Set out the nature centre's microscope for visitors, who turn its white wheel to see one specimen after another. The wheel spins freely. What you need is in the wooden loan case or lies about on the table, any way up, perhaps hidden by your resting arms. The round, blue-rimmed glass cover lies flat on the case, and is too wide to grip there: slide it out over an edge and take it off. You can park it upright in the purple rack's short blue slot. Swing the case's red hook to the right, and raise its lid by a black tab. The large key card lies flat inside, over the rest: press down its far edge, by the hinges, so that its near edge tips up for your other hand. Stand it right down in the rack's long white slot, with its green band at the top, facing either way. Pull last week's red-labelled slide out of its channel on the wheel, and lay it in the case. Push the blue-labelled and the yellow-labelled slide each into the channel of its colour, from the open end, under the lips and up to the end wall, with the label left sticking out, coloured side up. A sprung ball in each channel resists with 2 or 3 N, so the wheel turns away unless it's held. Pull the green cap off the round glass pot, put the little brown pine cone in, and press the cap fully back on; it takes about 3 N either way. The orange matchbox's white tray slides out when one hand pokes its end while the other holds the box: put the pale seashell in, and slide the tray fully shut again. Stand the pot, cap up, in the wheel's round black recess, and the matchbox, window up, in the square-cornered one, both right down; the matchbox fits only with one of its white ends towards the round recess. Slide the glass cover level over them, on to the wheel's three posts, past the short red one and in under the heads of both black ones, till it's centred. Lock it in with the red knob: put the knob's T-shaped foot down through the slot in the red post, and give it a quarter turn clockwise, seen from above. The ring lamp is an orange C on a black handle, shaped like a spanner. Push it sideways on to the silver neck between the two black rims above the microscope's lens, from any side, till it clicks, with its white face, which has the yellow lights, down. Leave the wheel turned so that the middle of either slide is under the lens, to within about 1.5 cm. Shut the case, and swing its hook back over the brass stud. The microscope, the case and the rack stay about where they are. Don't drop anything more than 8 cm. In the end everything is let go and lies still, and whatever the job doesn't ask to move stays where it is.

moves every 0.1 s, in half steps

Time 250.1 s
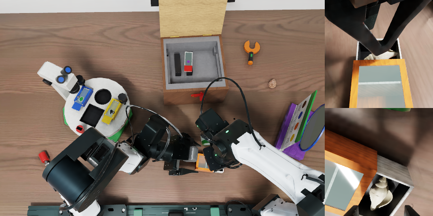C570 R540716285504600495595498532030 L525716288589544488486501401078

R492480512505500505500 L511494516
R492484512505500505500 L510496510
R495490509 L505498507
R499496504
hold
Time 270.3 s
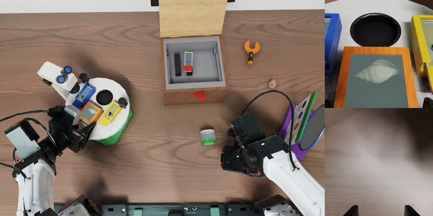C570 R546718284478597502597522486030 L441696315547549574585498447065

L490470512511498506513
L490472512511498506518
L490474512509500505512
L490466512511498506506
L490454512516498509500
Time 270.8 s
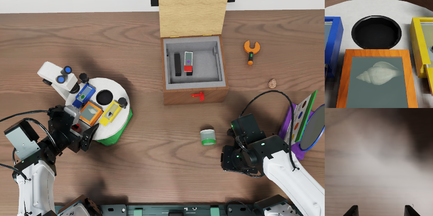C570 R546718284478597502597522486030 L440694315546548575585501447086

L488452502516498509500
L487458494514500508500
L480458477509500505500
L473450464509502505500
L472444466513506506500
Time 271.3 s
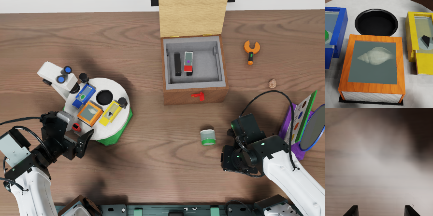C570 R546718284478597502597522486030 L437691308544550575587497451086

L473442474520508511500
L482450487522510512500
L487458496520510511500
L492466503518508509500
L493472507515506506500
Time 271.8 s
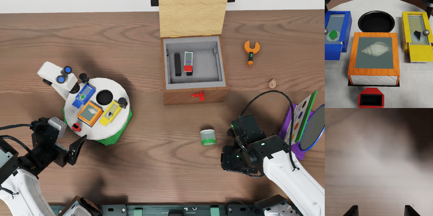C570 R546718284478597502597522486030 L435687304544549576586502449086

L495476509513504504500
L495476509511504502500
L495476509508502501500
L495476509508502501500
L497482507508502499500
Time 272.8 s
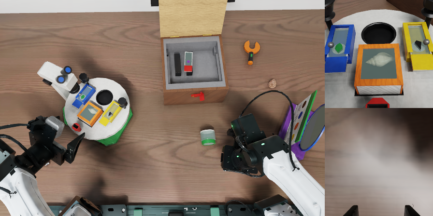C570 R546718284478597502597522486030 L434684305545545577585505447086

hold
R513490506504500499500 L517510495497506505500
R524478512510500496500 L536522488495514509500
R548450530522498496500 L564524483500528524500
R569426545534496494500 L586530479503540538500
R583410557541494493500 L599536475504548548500
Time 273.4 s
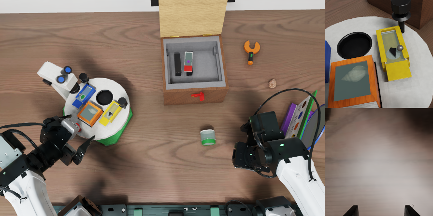C570 R553711286479597510596522483030 L442683305550547573576516437086

R587404558543488491500 L597542475503550554500
R589406556541484489500 L593546476504548558500
R586408552541482489500 L587552475502546560500
R569424545533480492500 L582546482504542560496
R553438538528480495500 L578538491507538562500
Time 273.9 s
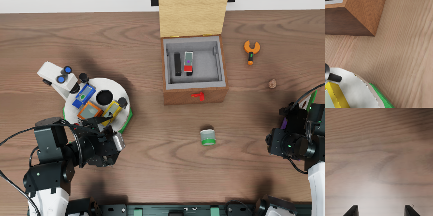C570 R575691297487592537597519486030 L469685300560560553527547416084

R529454527520482499500 L574540493509534563500
R516464520516484499500 L571536498511532565500
R502478514512486500500 L568534505517530566500
R498488511509490503500 L566532509521530565500
R493494507505492503500 L566530509523532565495
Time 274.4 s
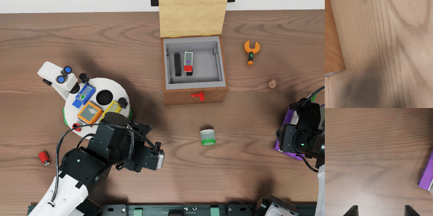C570 R579686300486589544598518493030 L490692296550579536475553419082

R495494507503496504500 L569526512527536564495
R495494507 L573526514531540564500
R495494507 L575526511533542561500
R495498505 L575528511531544560500
R496500503 L575530509531546560500
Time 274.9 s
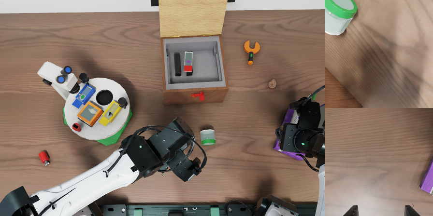C570 R579685300485588544598519495030 L509699294529591531431542441079

L575532511531548560500
L577530511531550560500
L575532513530550558500
L575532513530550556500
L561530514527544550500
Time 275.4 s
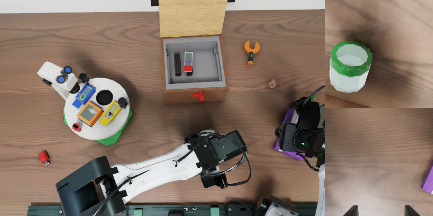C570 R578685300484588544598520495030 L526707294509594533407519470079

L551526514526540542500
L533516513522530533500
L520508511519522525500
L508504509515512518500
L501500508514508510500
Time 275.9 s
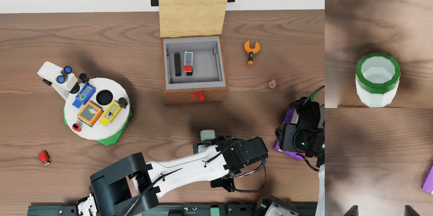C570 R578685300484588544598520495030 L535711295500592539401504490079

L497500505512504508500
L494502501510502508500
L494502501510502508500
L496500503511502506500
L496502503509502507500
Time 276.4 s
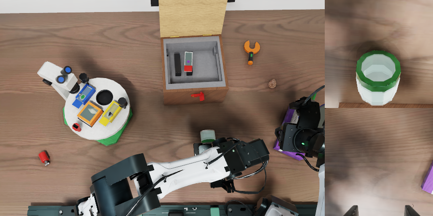C570 R578685300484588544598520495030 L535710295499591541400502491079

L494502503505500505500
L494504503
hold
hold
hold
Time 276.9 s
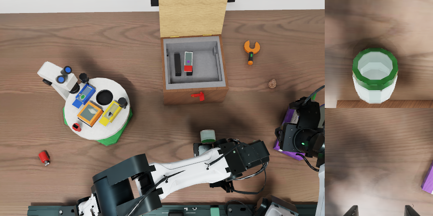C570 R578685300484588544598520495030 L534711296497590543400501491079

hold
L489516504498500502500
L475532508495498505500
L473552521495502507500
L475568531495504507500
L475572529495504507500
L475566519493504507500
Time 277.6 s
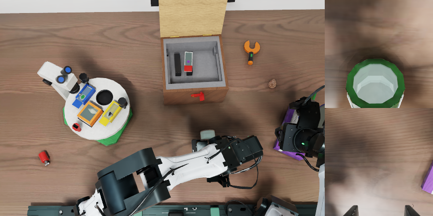C570 R578685300484588544598520495030 L534719300497590544400500493079

L478554504493504507500
L480546499493502505500
L494526499496502501500
L508512499497502496500
L506506499
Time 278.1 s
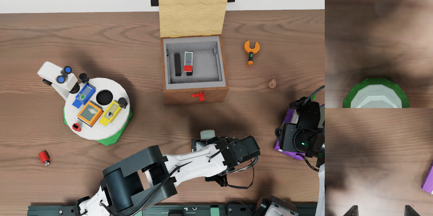C570 R578685300484588544598520495030 L534723301498590544400500495079

L502506500
L500506500
L502506500
L502506500
L500506500
L500506498
L498506498
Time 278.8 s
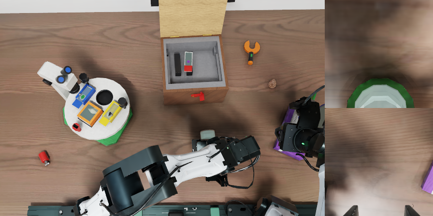C570 R578685300484588544598520495030 L535723301499590544400501496079

L496506499
L496504499
L494504501
L494504501
L494504501
L494504499
L496502499
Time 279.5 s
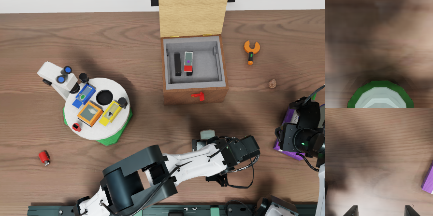C570 R578685300484588544598520495030 L535724301499590543400501496079

hold
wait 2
L498500502502498502494
L497500505502498502494
L497502505504498501489
L499500506504498501491
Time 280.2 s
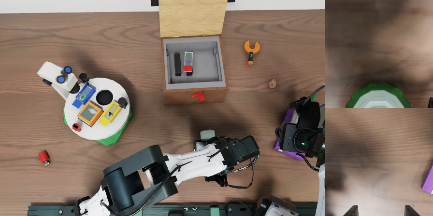C570 R578685300484588544598520495030 L534724301498590543400500496067

L499502504504498501493
L501500504
L501498504
L501496506
L501496506
L501496506
L501496506
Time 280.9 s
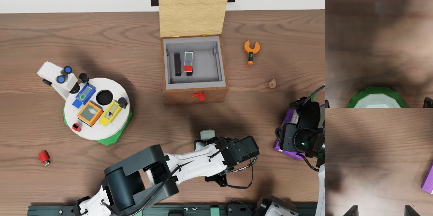C570 R578685300484588544598520495030 L534725301498590543400500496063

L501496504
hold
hold
hold
hold
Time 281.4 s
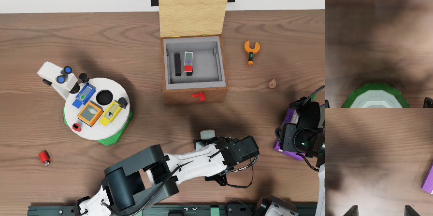C570 R578685300484588544598520495030 L534724302497589545400500495063

hold
L502500500498502500495
L502500500498502500495
L502500498498502500490
L504500497498502500490
L504500499500502498490
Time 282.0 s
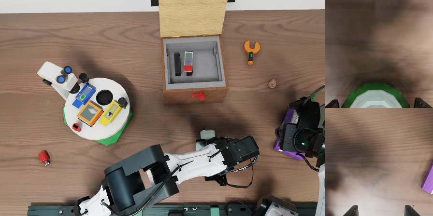C570 R578685300484588544598520495030 L534724302497589545400500494050

L502500500500502498490
L502498500498502500490
L500500498498502500490
L500500498498500500495
L500500498498500500495
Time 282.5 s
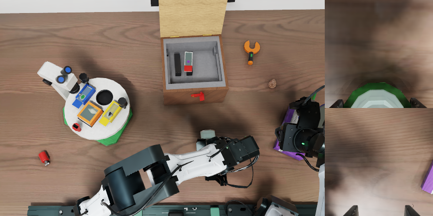C570 R578685300484588544598520495030 L534724302498589545400500495044

L500500498498500500495
L502498500500500500505
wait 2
L515472506503500493500
L526446510504500487500
L528428509501498484500
L524414510499496482500
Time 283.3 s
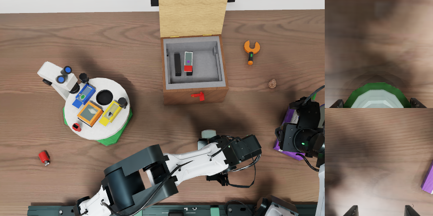C570 R578685300484588544598520495030 L535722301497590543400499495044

L510430508485482472500
L500450512473470462500
L498462511463458452500
L500468502457454449500
R489496508504490501500 L502468489454452445500
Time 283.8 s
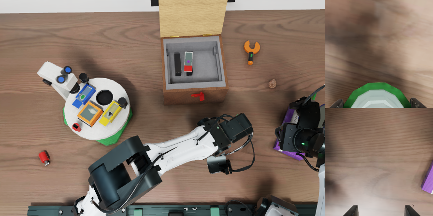C570 R578685300484588544598520495030 L533717304509596526405516474044

R478490516509482503500 L507470485454452443500
R458482529518464509500 L505468481452452443500
R438474543527448514500 L503468479450452444500
R419486538530434521510 L501464480450452444500
R407500526529428525510 L499464480450452444500
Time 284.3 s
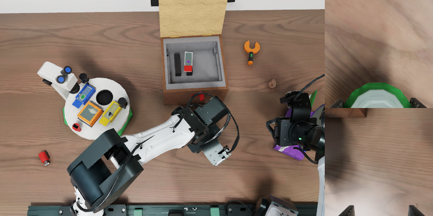C570 R571683307469582548595524521037 L532716303535593506426532440044

R403510515531424525512 L496462478450452444500
R401518505531424525507 L492462479448454444500
R401530493531422525510 L488462478448454444500
R404536486533422527507 L484462480446454444500
R405550476533422527510 L480464479446456444500
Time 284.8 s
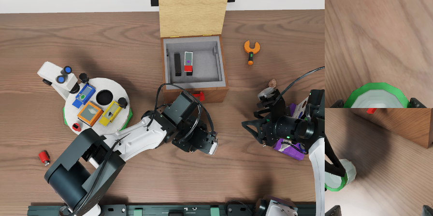C570 R556688310439568541572526565054 L529714303565576499461532413044

R405560470535422526507 L479464481444456445500
R411568467537422526510 L474474478440458447500
R419574465539424526507 L470482479439458450500
R424586462539426526500 L470490479442464457500
R430594459541428525500 L472498480447472462500
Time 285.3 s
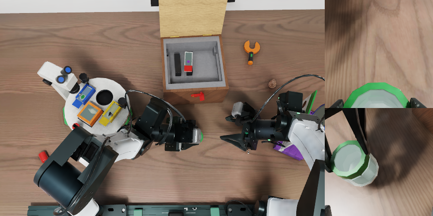C570 R542706308417553517529517594065 L524712304587550505496516401044

R441590462537436524500 L482518481457482477500
R449580464534446522500 L486540478466492490500
R463552476532460519500 L490538479477498496500
R474528488527472516500 L494526487487498496500
R483506497520484513500 L494512491491498497500
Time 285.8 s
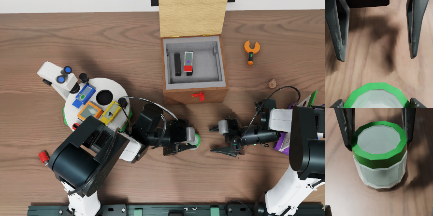C570 R535721303411545497499505600065 L523718303589545503503502400044

R487498496512492510500 L493508493494498499500
R491494493508496509500 L493504493
R491494493503498508500 L495504493
R491494493501498508500 L495502493
R491494493499500506500 L495502493
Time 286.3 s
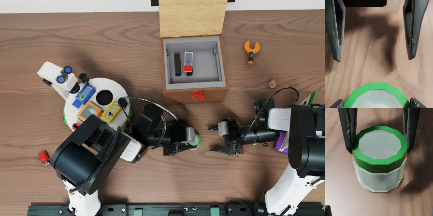C570 R534721304410543497497499600065 L523718303589545503503501400044

R493496493499500506500 L493502493
R494498491 L493502493
R496500490 L495502493
R498502490 L495502495
R499504492 L497502496
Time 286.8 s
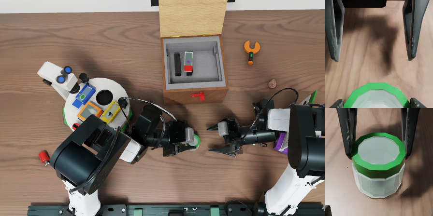C570 R534720303409541498497499600065 L522718302590544503503501400044

R499504496 L497502496
R499502496
hold
hold
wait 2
R492502491
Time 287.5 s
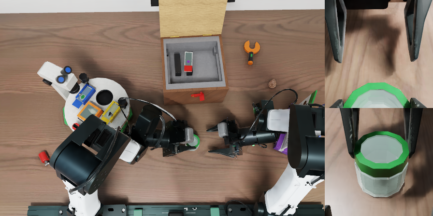C570 R533721302409541497497500600065 L522718302590544503503500400044

R485504482498500498500
R466510481
R456510491
R452512494490504500500
R456516491482506499500
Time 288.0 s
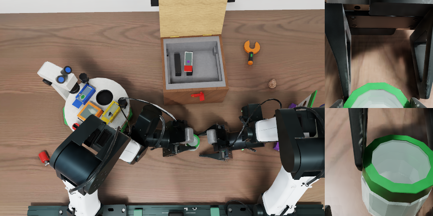C570 R526725300409542497494493600065 L522718302590544503503500400044

R466512492479508497500
R474512492479508497500
R483506505484508499500
R487502518492506499500
R495500519494504499500
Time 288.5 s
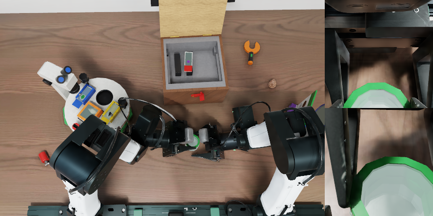C570 R520726300409541497496497600065 L522718302590544503503500400044

R498500514
R499500516
R498498514
R498498514
R498498514
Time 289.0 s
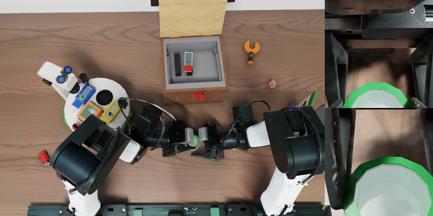C570 R520726301409541497496499600065 L522718302590544503503500400044

R500500512
R501502506
hold
hold
hold
hold
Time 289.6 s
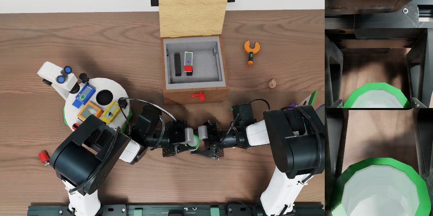C570 R520726302409541497497499600065 L522718302590544503503500400044

R500500502502500500495
R500500500500500500495
R500500500500500500490
R500500500500500500490
R500500500500500500490
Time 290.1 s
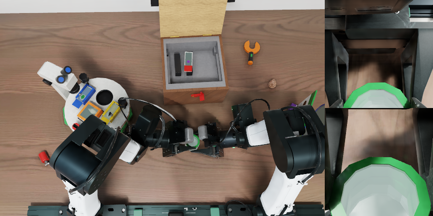C570 R520726302409541497497499600053 L522718302590544503503500400044

R500500500500500500490
R500500500500500500490
R500498502502500500490
R500498502502500500495
R500498502502500500495
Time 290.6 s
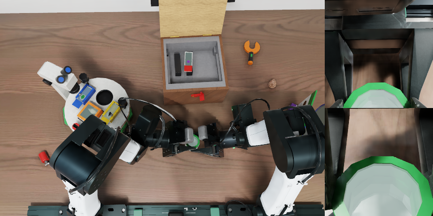C570 R520726302409541497497500600046 L522718302590544503503500400044

R500498502502500500495
R500498502502500500505
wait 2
R500500502 L501488504502500498500
L503474506504500497500
R500502502 L506454511507500495500
R500504502 L511434518511500492500
R503506504 L514428520512502490500
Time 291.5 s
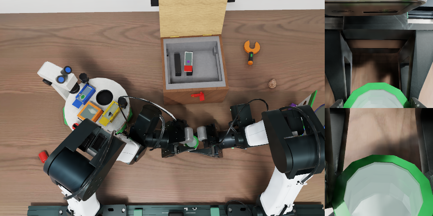C570 R519725301408539495494499600046 L521717301588547503505497400044

R507510505 L518424521516504489500
R509514505499504494500 L515442514512506490500
R512518508498506490500 L512456508510506490500
R514522508500508488500 L514460508510506488500
R514522508500508488500 L514460508510506488500
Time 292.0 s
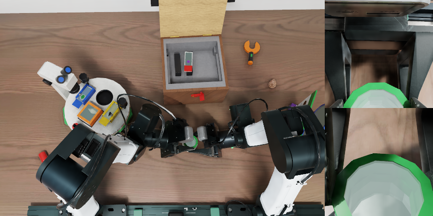C570 R518724301407536494493498600046 L520716301587549504507495400044

R514522508498508488500 L514460508510506488500
R513522506496508489500 L513460506510508488500
R513522506496508489500 L513460506510508488500
R513522506496508489500 L513458506510508488500
R513520504496506490500 L513462506510508488500
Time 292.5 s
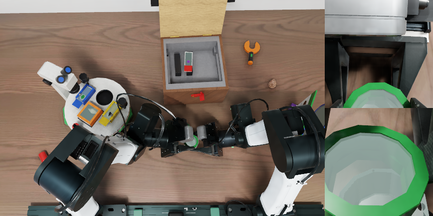C570 R519726303409541498496498600046 L521713301588547503506496400044

R503506493 L511472506508506490500
R498502490 L510484508507504495500
R498502490 L508488511508502497500
R498502490 L506490513508500497500
R498502490 L504492511
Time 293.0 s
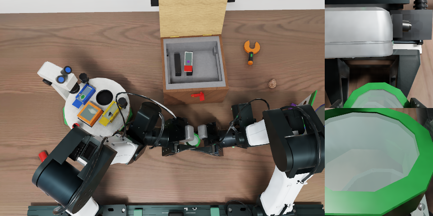C570 R520726303409541498497499600046 L522711301590544502503499400044

R499502492 L501498506
R499502494 L501500504
R499502494
R499502496
R499502496
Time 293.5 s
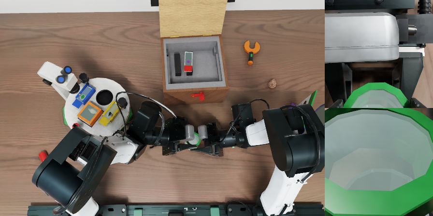C570 R520726303408540498496498600046 L522710302590543503503500400044

R499502496
hold
hold
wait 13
R500502500500500498514
R500502500500500498507
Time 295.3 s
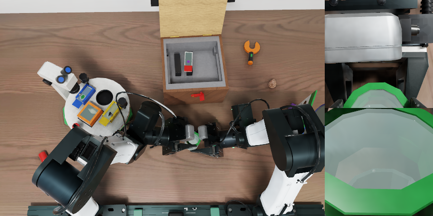C570 R520726302408540497496499600053 L522710302590544503503500400044

hold
hold
R501500504
R501500504
R501500504
R501500504504500499515
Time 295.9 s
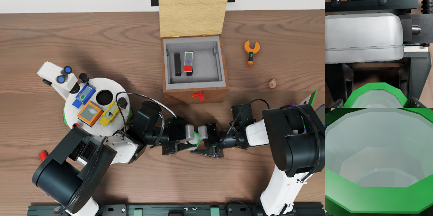C570 R520727302408540497496500600053 L522710302590544503503500400044

R501500504504500499515
R501500504504500499508
R501500504
R501500504
R501500504
R518478521510502500500
R537456538516504501500
